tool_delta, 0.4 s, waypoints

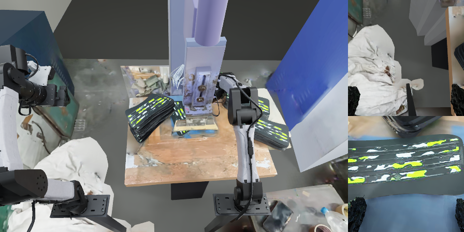R 91 838 629, -79 59 -15, -20 -2 98, 93. L -406 552 446, -1 89 46, 100 -1 4, 94. Camera 853, 0 82 57, 100 0 0

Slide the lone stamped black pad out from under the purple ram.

R502496502499497494501 L500500500
